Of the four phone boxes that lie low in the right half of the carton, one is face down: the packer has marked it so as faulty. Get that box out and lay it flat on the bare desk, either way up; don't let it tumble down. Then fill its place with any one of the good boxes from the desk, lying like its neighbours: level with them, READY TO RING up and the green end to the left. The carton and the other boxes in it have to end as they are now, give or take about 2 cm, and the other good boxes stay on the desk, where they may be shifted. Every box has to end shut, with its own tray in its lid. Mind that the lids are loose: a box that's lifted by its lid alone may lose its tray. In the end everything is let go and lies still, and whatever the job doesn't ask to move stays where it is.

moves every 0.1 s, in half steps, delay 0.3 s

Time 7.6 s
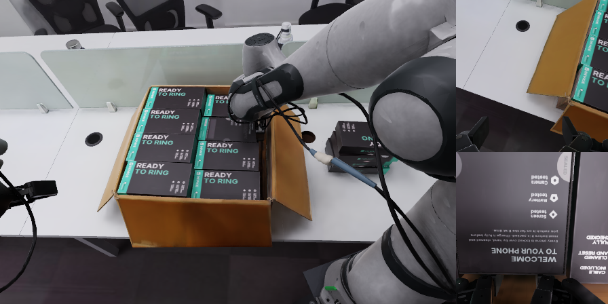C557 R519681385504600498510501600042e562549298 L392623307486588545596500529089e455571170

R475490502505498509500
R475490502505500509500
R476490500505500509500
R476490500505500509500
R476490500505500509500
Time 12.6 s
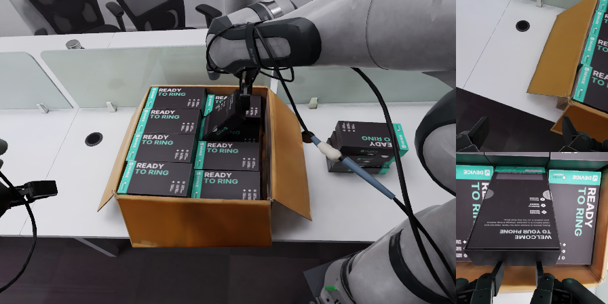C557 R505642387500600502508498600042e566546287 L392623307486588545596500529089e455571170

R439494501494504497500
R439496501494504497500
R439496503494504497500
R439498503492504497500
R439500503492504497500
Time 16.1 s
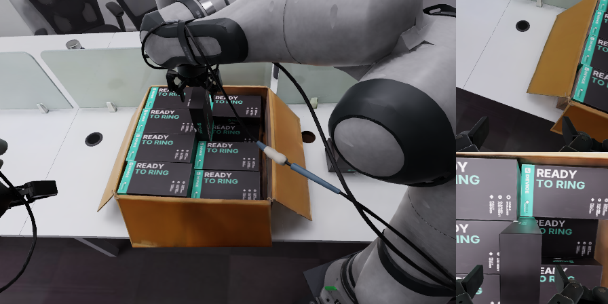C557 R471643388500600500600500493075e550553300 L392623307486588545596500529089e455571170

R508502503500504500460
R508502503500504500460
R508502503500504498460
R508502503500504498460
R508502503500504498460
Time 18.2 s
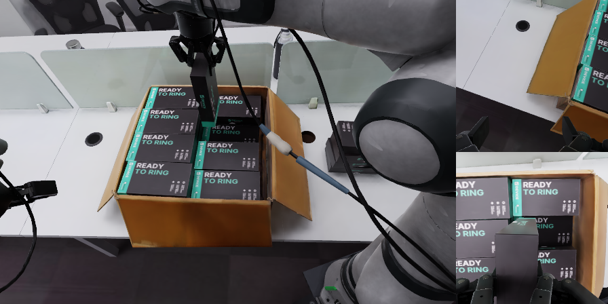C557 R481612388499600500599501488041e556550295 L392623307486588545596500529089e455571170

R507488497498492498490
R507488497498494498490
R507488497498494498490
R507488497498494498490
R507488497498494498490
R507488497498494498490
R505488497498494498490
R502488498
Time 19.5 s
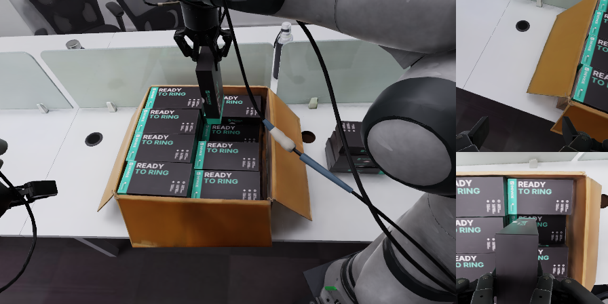C557 R483611388500600499600500490041e557549295 L392623307486588545596500529089e455571170

R498496502
R498496502
R498498502
R498498502
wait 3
R526500490501500508490
R552498480501498516490
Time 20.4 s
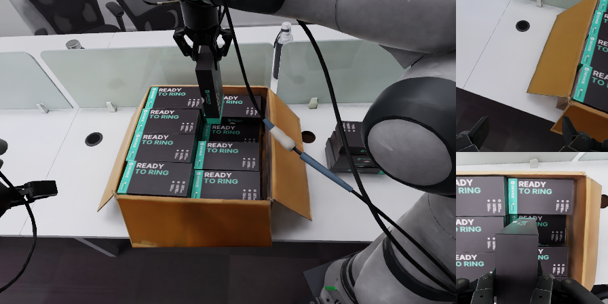C557 R482610388500600499600500491041e558549294 L392623307486588545596500529089e455571170

R591498460503498531490
R621496438503500545490
R644498421504500553490
R654502407506500556490
R653512402506502556490
R645520399505502557490
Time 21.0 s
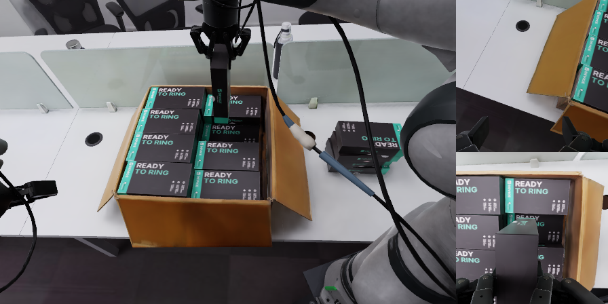C557 R496609386487599499599513493041e569546284 L392623307486588545596500529089e455571170

R639526402507502558490
R632528407507502558490
R627532411507502556490
R623532414507502556490
R618536417507502556490
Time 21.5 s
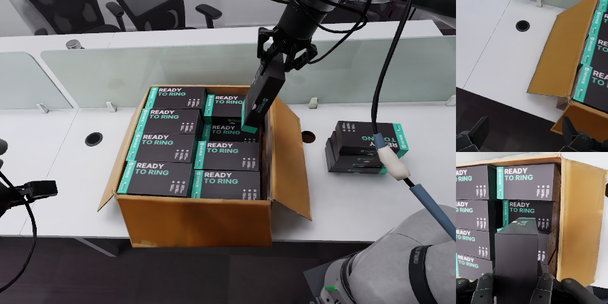C557 R527609372459591499591540494041e591547259 L392623307486588545596500529089e455571170

R614538419506500556490
R610542416506500554490
R604544419504500553490
R601552423504498551490
R601560425505498547490
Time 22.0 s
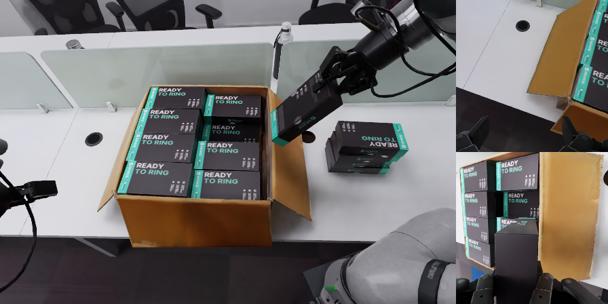C557 R555615360437577502577563495041e605557240 L392623307486588545596500529089e455571170

R598570430503498543490
R595578434504498539490
R588588439503498535490
R584596442501496531490
R577606449501496522490
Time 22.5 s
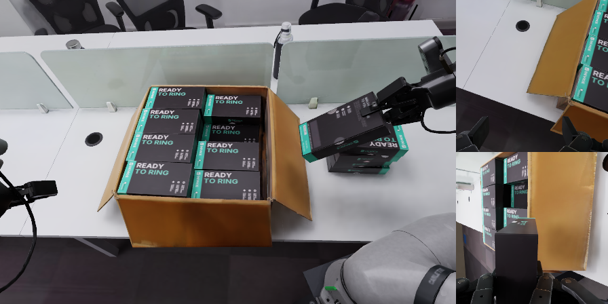C557 R580625348419559505559581497041e611565230 L392623307486588545596500529089e455571170

R574614455498496514490
R564626465497494508490
R555634470495494505490
R542642478495494505490
R532650487495496503490
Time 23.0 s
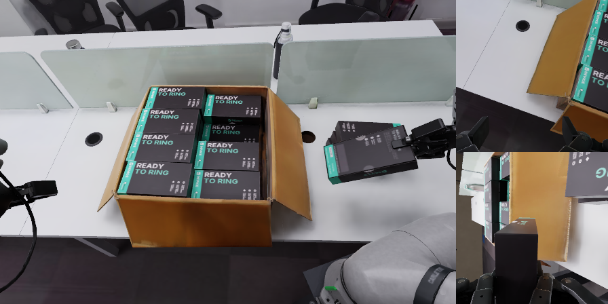C557 R600647337413549507549587499041e617569230 L392623307486588545596500529089e455571170

R523652494497496504490
R519652497
R506634501
R493618505
R482594511
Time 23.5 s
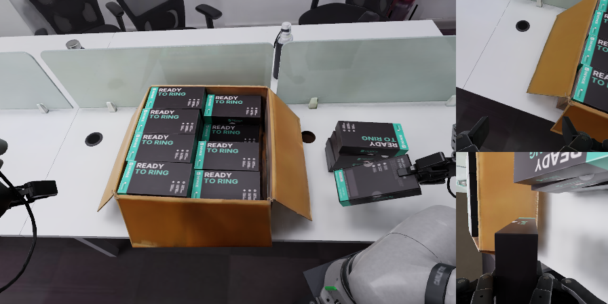C557 R610670333413549505549587498041e626572237 L392623307486588545596500529089e455571170

R474580512501498506490
R470562513501498506490
R468552513501500506490
R470548511499500504514
R472552512499498504508
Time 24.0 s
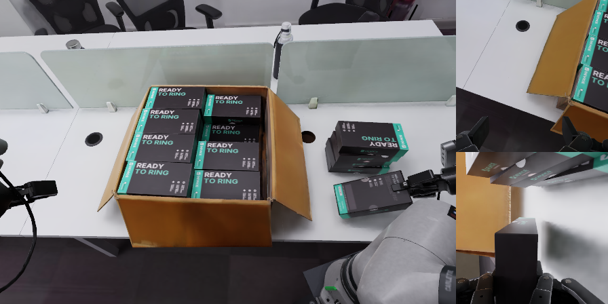C557 R613686332414550504550586498041e635578242 L392623307486588545596500529089e455571170

R474558510499498504516
R474568510500498502508
R472572512499498504513
R470572511499498504508
R468566511501498506510
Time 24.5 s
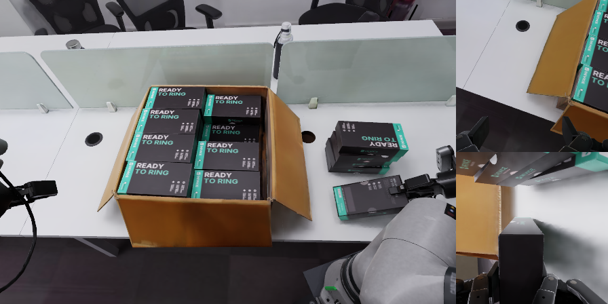C557 R615694332414552504552586498056e639582244 L392623307486588545596500529089e455571170

R468560511
R478546511
R488534510
R496524510
R501520506
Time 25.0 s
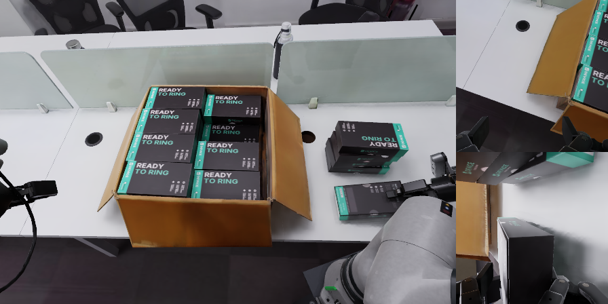C557 R616701332414551504551586498067e642587245 L392623307486588545596500529089e455571170

R502516502497496506500
R500516498497496506500
R502500498497494506500
R502484498499494508500
R504458499499494508511
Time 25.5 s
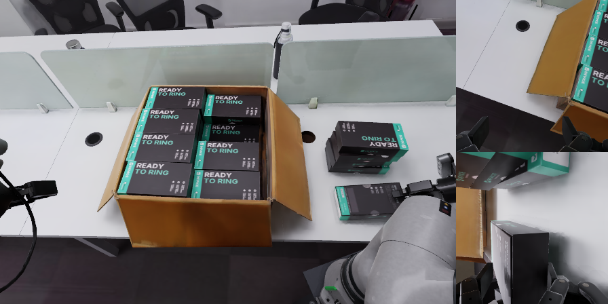C557 R622702333415552506552585498067e643589245 L392623307486588545596500529089e455571170

R504438503499496508511
R501426504499498508520
R500424502497498508511
R488448498495500505511
R478472499495500505500
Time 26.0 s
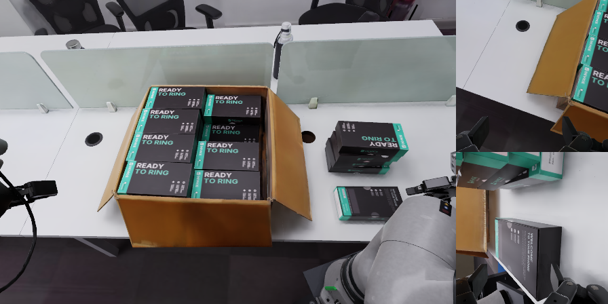C557 R630695333415552504552585500079e643588245 L392623307486588545596500529089e455571170

R467490501493500507500
R461500502495500509500
R461502502495500509500
R461502504495500507500
R461502504495500507500
